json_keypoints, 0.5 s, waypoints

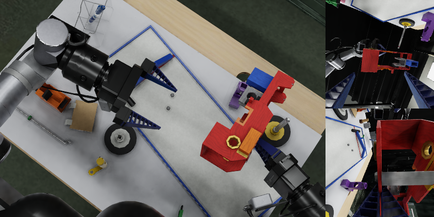R 414 -52 182, 20 97 -14, 13 11 99, 5. L 347 141 212, 16 -95 -26, 93 24 -29, 102. Camera 146 -2 1197, 19 14 -97, 59 -81 0
{"right": {"points": [388.9, -168.4, 198.7, 411.9, -53.5, 169.8, 415.1, -50.7, 194.5]}, "left": {"points": [327.7, 255.2, 243.5, 403.7, 155.5, 194.4, 290.7, 126.5, 230.0]}}

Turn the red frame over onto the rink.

{"right": {"points": [388.7, -168.3, 198.5, 412.0, -53.2, 172.1, 414.6, -50.9, 191.8]}, "left": {"points": [312.6, 260.4, 255.3, 395.0, 157.6, 226.6, 276.7, 145.6, 194.4]}}
